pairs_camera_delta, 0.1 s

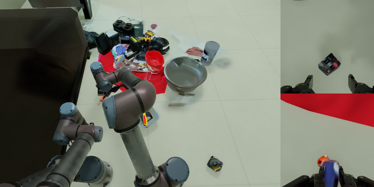R -264 7 1257, 2 56 83, 87 40 -29, 30. L -351 248 1054, 1 56 83, -99 12 -6, 71. Camera 1066, -2 -56 -83

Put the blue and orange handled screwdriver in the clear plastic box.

R: position x=-1 y=-15 z=-21 rotation rx=+0.3 ry=-0.1 rz=+0.1 grip=-30 | L: position x=+0 y=+0 z=+0 grip=+1
